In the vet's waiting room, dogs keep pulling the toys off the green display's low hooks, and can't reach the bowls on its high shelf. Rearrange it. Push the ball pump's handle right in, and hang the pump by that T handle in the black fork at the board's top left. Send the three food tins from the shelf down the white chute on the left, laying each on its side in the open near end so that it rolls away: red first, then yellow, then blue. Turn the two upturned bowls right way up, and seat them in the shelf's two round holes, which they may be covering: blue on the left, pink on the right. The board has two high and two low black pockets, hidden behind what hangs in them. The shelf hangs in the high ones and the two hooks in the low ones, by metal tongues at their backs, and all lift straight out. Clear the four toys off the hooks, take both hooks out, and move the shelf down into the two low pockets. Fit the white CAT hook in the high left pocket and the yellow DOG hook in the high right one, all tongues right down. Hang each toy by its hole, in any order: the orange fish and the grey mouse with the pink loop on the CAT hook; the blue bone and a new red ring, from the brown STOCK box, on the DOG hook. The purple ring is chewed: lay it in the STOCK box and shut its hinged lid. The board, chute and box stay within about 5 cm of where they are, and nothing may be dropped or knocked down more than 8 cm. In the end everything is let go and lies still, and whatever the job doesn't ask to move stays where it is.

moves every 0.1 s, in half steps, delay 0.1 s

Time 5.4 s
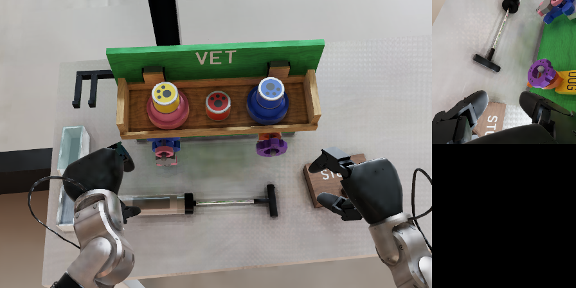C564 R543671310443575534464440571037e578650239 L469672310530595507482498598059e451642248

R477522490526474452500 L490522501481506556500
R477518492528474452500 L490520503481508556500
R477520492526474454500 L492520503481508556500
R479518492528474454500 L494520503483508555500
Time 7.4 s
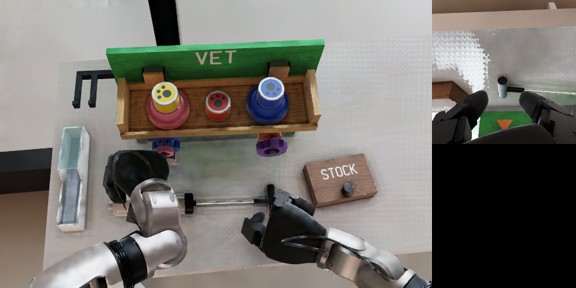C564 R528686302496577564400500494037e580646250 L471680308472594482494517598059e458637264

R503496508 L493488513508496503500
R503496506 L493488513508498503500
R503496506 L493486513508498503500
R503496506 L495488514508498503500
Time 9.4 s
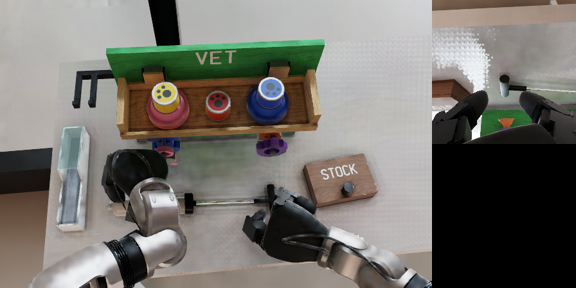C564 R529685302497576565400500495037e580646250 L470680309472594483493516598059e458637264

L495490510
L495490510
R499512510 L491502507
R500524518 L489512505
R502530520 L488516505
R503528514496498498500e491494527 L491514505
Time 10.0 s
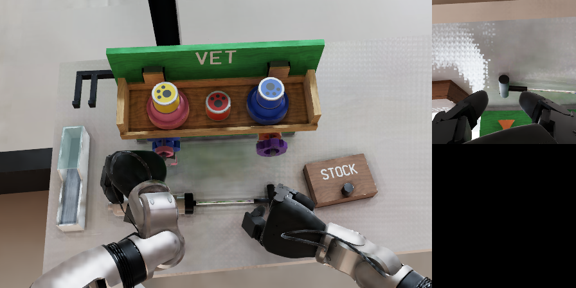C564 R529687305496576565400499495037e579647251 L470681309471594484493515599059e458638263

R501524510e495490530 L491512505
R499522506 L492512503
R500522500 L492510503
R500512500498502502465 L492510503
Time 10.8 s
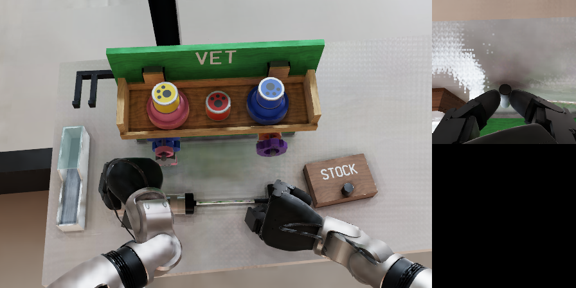C564 R529691308496576565400500494010e577646257 L468687308471595484493514599059e459641260

R499506494498502502493 L498498504502498500460
R500504496 L498498504502498500468
L498498504502498500484
L498498504502498500484
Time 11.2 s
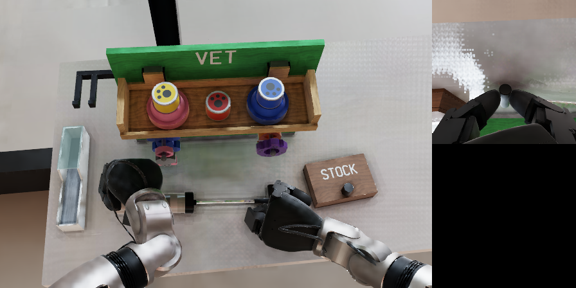C564 R529691308496576565400500494010e578645258 L468687308471595485493514599034e459641260

L498498504502498500484
L498498504
R500502498 L498498504
L498498502
hold
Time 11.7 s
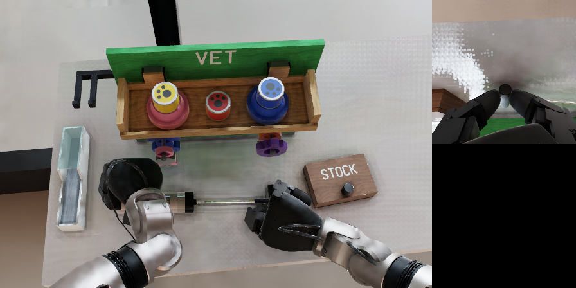C564 R529691308496576565400500495010e578645258 L468687309471595485493514599034e459642260

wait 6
R488498495 L500498498
R479494492498500496493 L502498496500498498490
R463488489 L507496493
R449484485500498496493 L509496491500502496490
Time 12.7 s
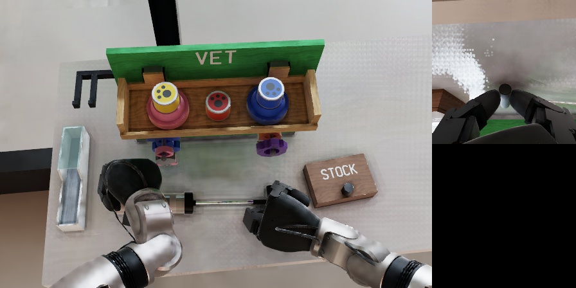C564 R528691307498577564400501496010e577645258 L467687308472595484491514599034e459642260

R441480485504496496493 L511498489501504494490
R437480484504496496493e476500526 L513498489501504494490
R435482486504498496493e471500530 L517498491503504494490
R439484486502500498493 L517500491503504494490
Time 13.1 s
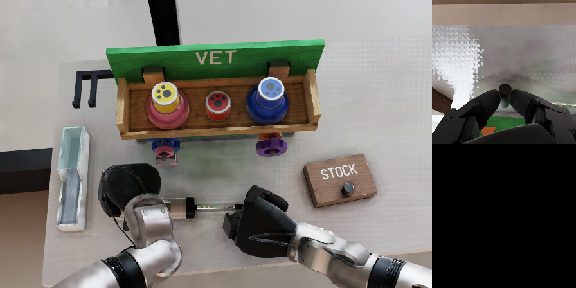C564 R519689305501577564400506494010e574646260 L468687306475596484491514599034e458642259

R457492488 L513502491500504496490
R465490491502500500493 L512500495
R466490495 L510500497502504496490
R468490495e478496518 L508502497
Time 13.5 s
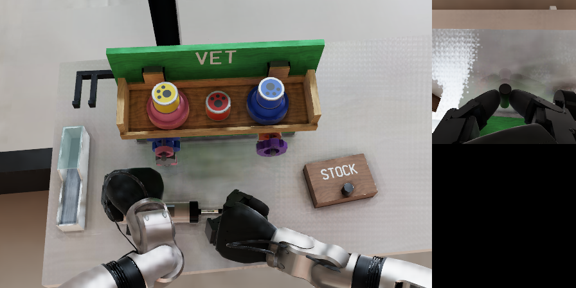C564 R512689302503578563400508495010e570646263 L470687304477596484491514599034e458642258

R470490497504498500493e480494520 L508500499
R478492498 L508500501
R480494496 L508502497
R478494496 L508502497500504498490
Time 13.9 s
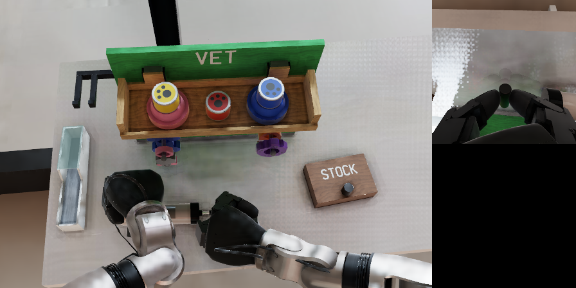C564 R509688302504577564401510494010e568646266 L470688304479596484491514599034e458643257

R476492498502500502493 L510500499
R476492498e483496514 L510500499e503510488
R482492500e487494515 L508498501e503510490
R488492501 L508498503
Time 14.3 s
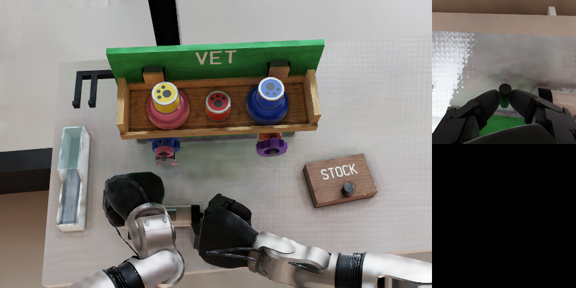C564 R506688301504577564401511494010e566646266 L470688303480597484491514599034e458644256

R490492501 L510498503500506498490
R490492501 L510500503
R490492501 L510498503
R490492501 L508498503
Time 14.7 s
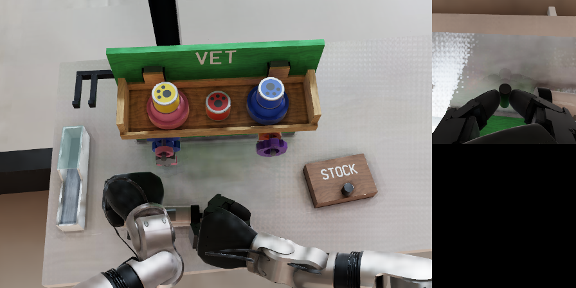C564 R506689301505577564401510494010e565645267 L470688303480597484491514599034e458644255

R490492501 L510500503
R492492501 L510500503
R492492501 L510500501
R492494501 L510500501
R494494501 L510500501
R494494501 L510500501
R494494501 L512500501
R494494501 L512500501
R494494501 L510500501
R494494501 L510500501
R494494501 L510500501
R494494501 L510500501
R494494499 L510500501
R496494500 L510500501
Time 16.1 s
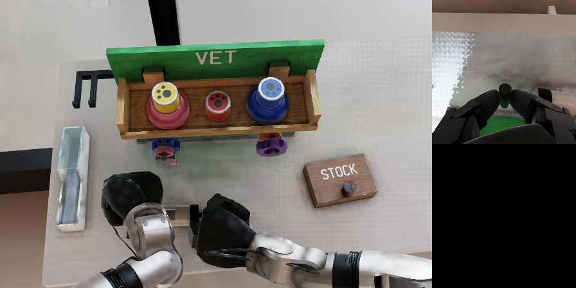C564 R506688301504577564401510495010e565645267 L470688303480597485491514599034e458644255

R496494500 L510500499
R496496500 L508500499
R496494500 L510500501
R496496500 L510500501
R496496500 L508500501
R496496500 L508500501
R496496500 L510500501
R496496500 L510500501
R496496500 L510500499
R496496500 L508500501
R496496500 L510500501
R496496500 L510502501
R496496500502500500528 L508474499500504498490
R498498500502500500528 L508446501502502496490
R500476482500500498521 L508446499518502482490
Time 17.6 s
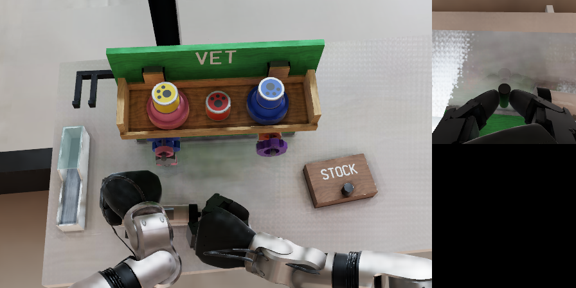C564 R504687300502577564400508494015e565645267 L469685303480597485491513599034e457644255

R509462465500502496514 L500464496533498471490
R519454466500502496535 L490476499542492462490
R536462479501502494533e537472511 L483474509544490460490
R554474499503504492526e543464512 L481472512544488458490
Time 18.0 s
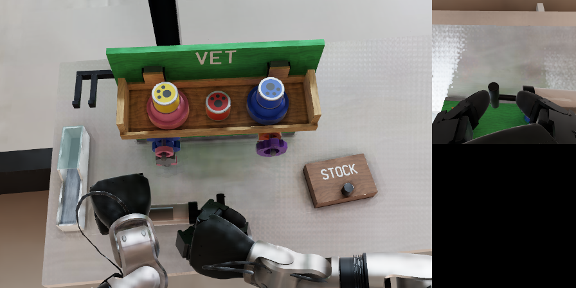C564 R503679296498576565400505492036e568644268 L469681301497600501490498599033e453644247

R560480507501504494517 L481470512544488458490
R561486510499506494512 L481470512544486458490
R557484513501504494509 L483472512542486456490
R559482515502504496507 L481474512540486455490
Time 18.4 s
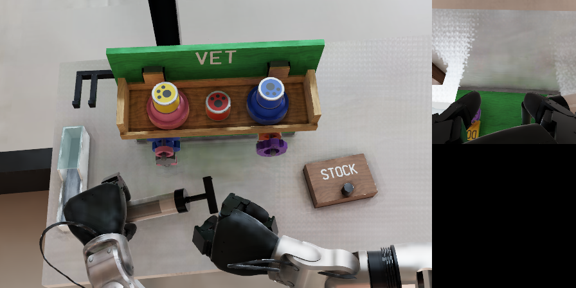C564 R512672297498574568400505492052e576637269 L466677302523593529476476594033e454649233

R560480520502504496506 L483476512538484453490
R561478518502506496506 L483478511536482453490
R557478517502506496505 L483478511534482453490
R557480517502504496505 L483480512532480453490
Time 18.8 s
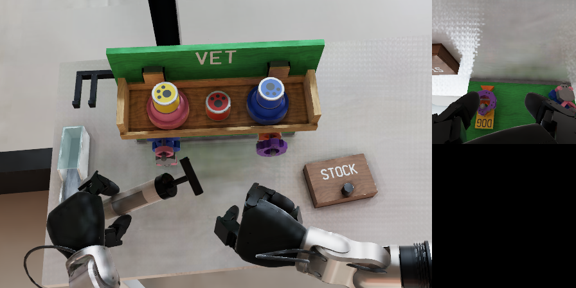C564 R519668299497572569400504491053e583631268 L463674304540577549460466585033e458651227

R558480519502504496505 L483482514530478453490
R560480520501506494505 L484484517526476452490
R563480518501506494505 L484484517524474452490
R563480518501506494505 L488484523522470452490
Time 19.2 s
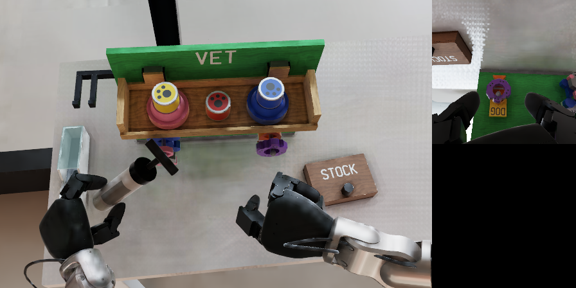C564 R527662301495570571400503491053e588624265 L460672307549555568438466571033e463654226

R563480518502506496505 L489484527520468454490
R560480520502506496505 L493488530516468457490
R562480522502506496505 L493492530512468461490
R564480520501506494505 L497496534507464463490
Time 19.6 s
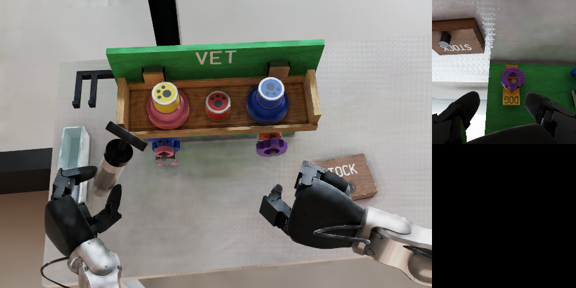C564 R534657304494568573401502490054e593616261 L458669312545532583418478553034e471657231

R566480520501506494505 L501496538505462464490
R566480522501508494500 L506494547503460466490
R551492517499510494500e508476481 L505502529498476480490e522496540
R537502513499510494500e505488488 L507508511497492490490e501498514
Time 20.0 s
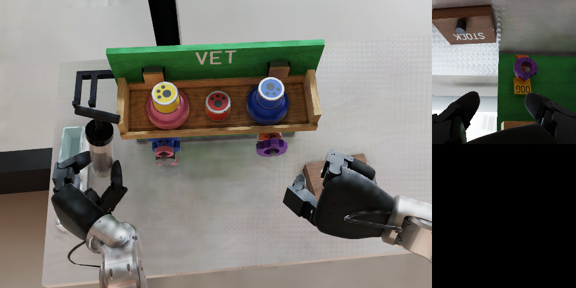C564 R542652306492566575401501488054e595610257 L457667319528521593405495530034e478658240

R543496514499510494500 L510502519499486488490
R562488520501510494500 L516498522501490488490
R572480523501510494500 L517498516501496492490
R572478525501510494500 L510500503
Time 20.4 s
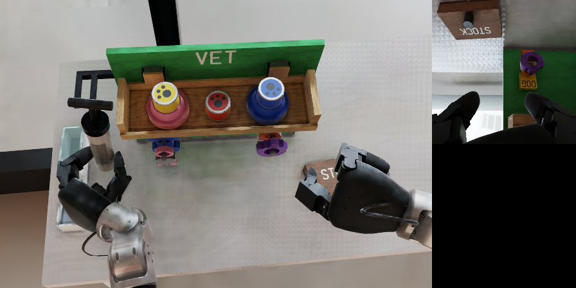C564 R546649307491565575401500488054e596607255 L457668322521521596402501521034e480657244

R572478523503510494500 L512496505
R574476523502512496500 L514496505
R576474523502512496500 L514496505
R576474525502512496500 L514494505
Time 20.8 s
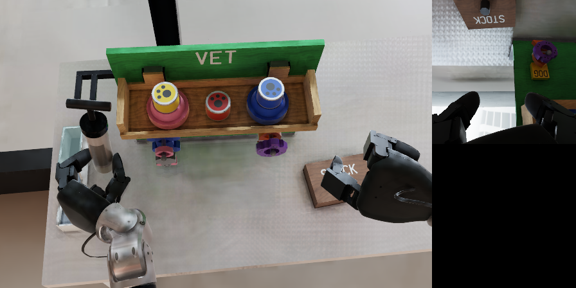C564 R553644309489563577401499487054e596602252 L456669322520522596402502520034e480657244

R576474525503512494500 L514494505
R578472523503512494500 L514494505
R580468523502512496500 L514494505
R565478518500514496500 L514494505
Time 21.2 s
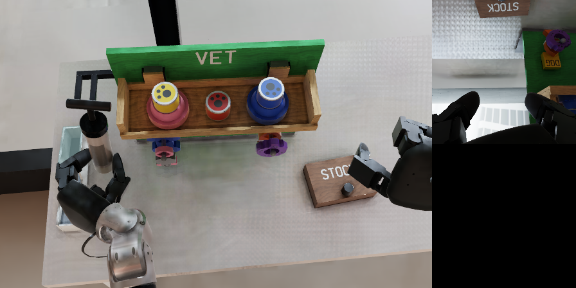C564 R561639312488561578401498486054e596599250 L456669322520522596402502520034e480657244

R547488512500514496500 L512494505
R535496509499514494500 L506496505
R533498509499514494500 L504496502
R533498509499514494500
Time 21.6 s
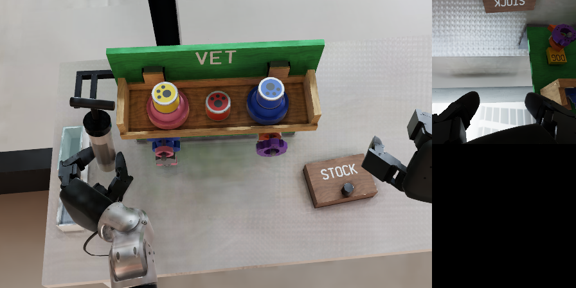C564 R564637313487561578401498485054e596599250 L458668322521521595402502522034e480657244

R533498509501514494500
R533498509501514494500
R533498509501514494500
R533498509499514494500
R533500507499514494500
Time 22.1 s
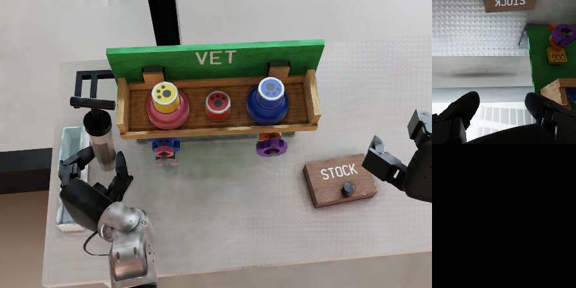C564 R565637313489560579401498487054e596599249 L458668322522521595402501522034e480657244

R526500506498510496500
R522500504498510496500
R522500504498510496500
R520500504498508496500
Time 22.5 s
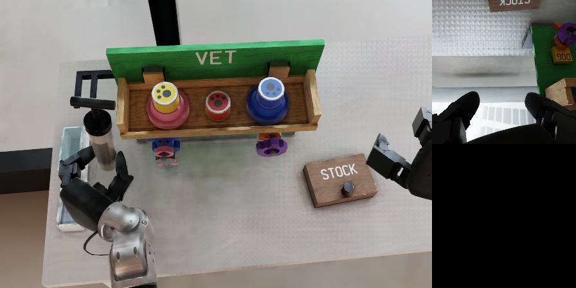C564 R566637314489561579401499488054e596599249 L458668322522521595402501522034e480657244

R520500504498508496500
R520500504498508496500
R520500504500508496500
R520500504500510496500
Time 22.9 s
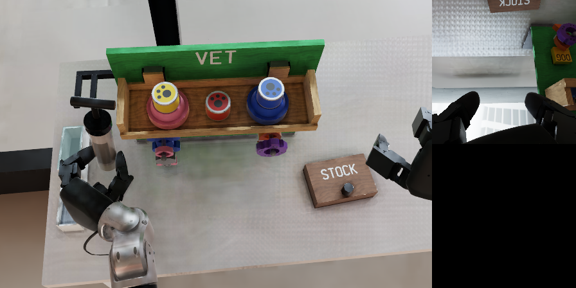C564 R566637313489561578401498488054e596598249 L458668322522521595402501522034e480657244

R520500504500510496500
R520502504498508496500
R522502504498508496500
R522502504498508496500
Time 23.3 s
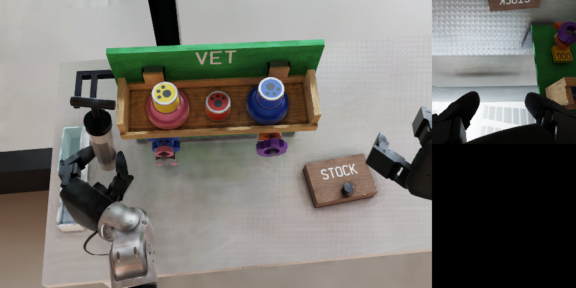C564 R566637314490560579401499488054e596598249 L458668322522521595402501522034e480657244

R520502504498508496500
R520502504498508496500
R520502504498508496500
R520502504498508496500 L495502506
R520502504498508496500 L491502509500498500490
R518502504498508496500 L491504509
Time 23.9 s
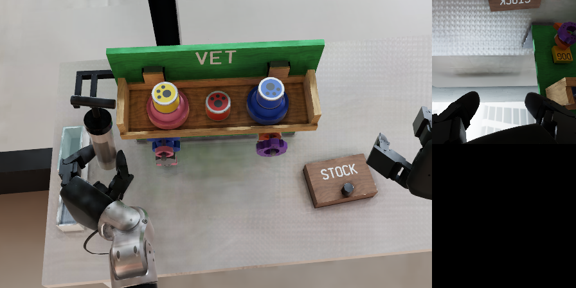C564 R566637314490561579401499488054e596598249 L458668323522521595403502523034e480657245

R516502503498508496500 L490504503
R510500501 L492504501
R508498501 L492504499
R506498501 L492502499
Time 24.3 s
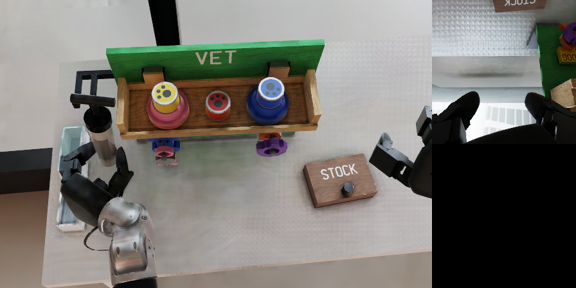C564 R567637314492561579400500490054e596598249 L458668324522520595403502522034e480656246

R506500501 L492502497
R506500501 L494502497
R506500501 L494502497
R508500501 L494502497
R508500501 L494502497
R506498503 L494502497
R506498503 L494502497
R506498501 L496502498
R504498500
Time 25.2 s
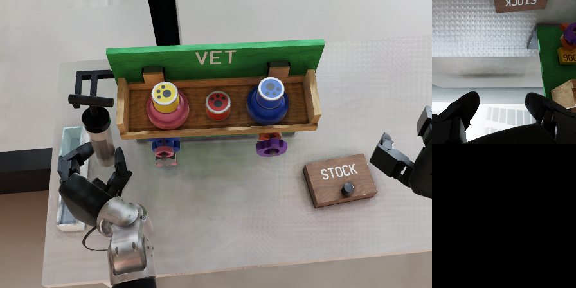C564 R567637314493561579400500491054e596598249 L457668324522520595402501522033e480656246

R504498500
R504500502
R506500503
R506500503
R504500502
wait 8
L499500506
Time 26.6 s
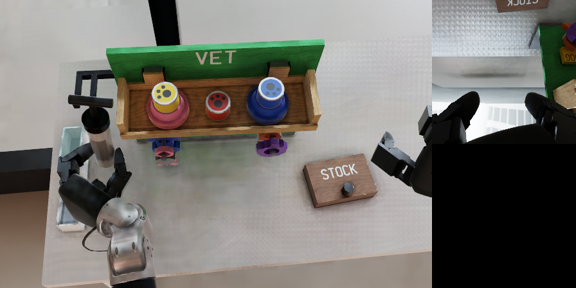C564 R568637314494561579400501492054e596598249 L457668324521521595402501522033e480656246

L499500512
L498500518
L500500518500498502490
L500500518
L500500518
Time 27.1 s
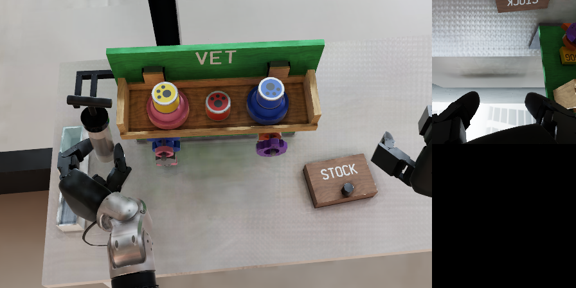C564 R568637314494561579400501492054e596598249 L457668326521521596402501521033e479656249

L500500520
L500500518
L498500518
L498500518
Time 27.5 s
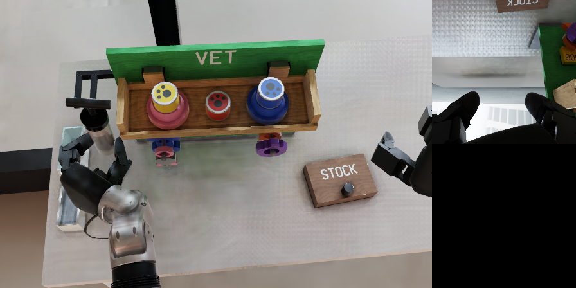C564 R568637314494561579400501492054e596598249 L457669329520521596402501521034e479654251

L500502520
L501502516
L501506510
L501508508
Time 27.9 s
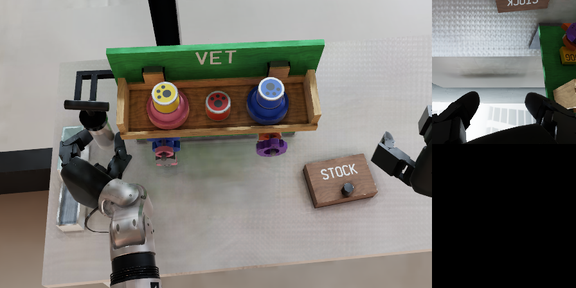C564 R568637314494561579400501492054e596598249 L456670332520522596402501520034e479653254

L501508508
L501506506500502500526
L502504502498502500526
L504498502500502500519
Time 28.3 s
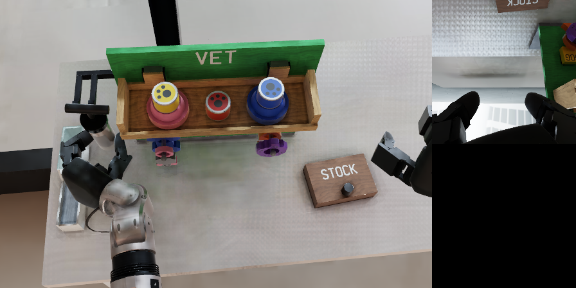C564 R568637314494561579400501492054e596598249 L456671332520521596402502520037e478653255

L502496502500500500513
L502498502500500500510
L504498502500502500508
L504498502500502500506
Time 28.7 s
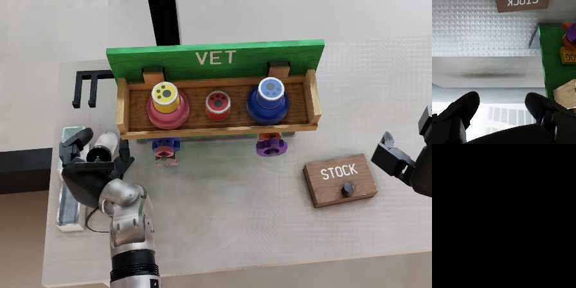C564 R568637314494561579400501492054e596598249 L456671332520522596402502520048e478653255

L504498504500502500506
L504498502500500500505
L504498502500500500505
L502498502502502502505
L504498504502502500505
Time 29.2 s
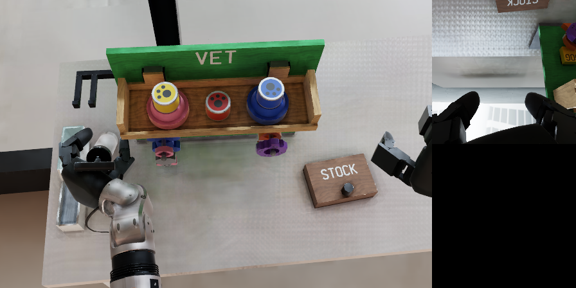C564 R568637314494561579400501492054e596598249 L456671332520522596402502520049e478653255

L504498504500502500505
L504498502500502500505
L504498502500502500505
L504496504502502500505
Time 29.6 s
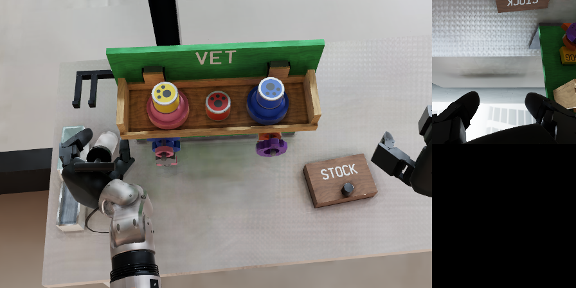C564 R568637314494561579400501492054e596598249 L456671332520522596402502520049e478653255

L504498502500500500505
L504498502500500500505
L504496502500500500505
L504496504
